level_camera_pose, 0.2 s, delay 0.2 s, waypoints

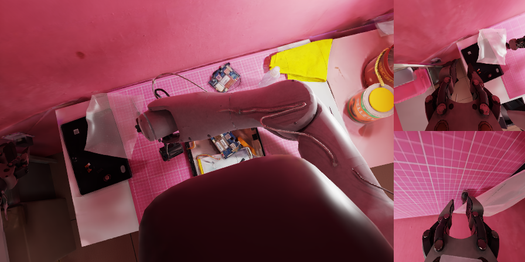R -155 990 186, -28 95 15, -87 -18 -47, 28. L -448 797 76, 5 71 70, 100 0 -7, 21. Camera 1015, 0 99 16, 100 0 0
R461748296472595515413482453028 L388699269505571570600500493021

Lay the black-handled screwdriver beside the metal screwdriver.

R459749294472595514415482451028 L388699269505571570600500492021
